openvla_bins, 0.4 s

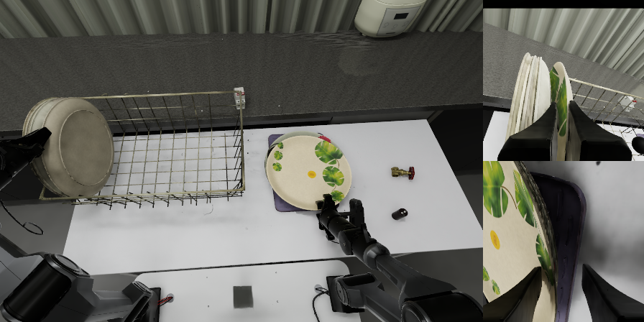R 265 161 847, -8 -17 98, 13 98 18, 40. L -496 -67 624, 19 -68 70, 92 -12 -36, 12. Camera 865, 0 -47 -88

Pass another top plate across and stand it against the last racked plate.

125 104 118 172 122 131 20 118 118 109 128 117 125 29
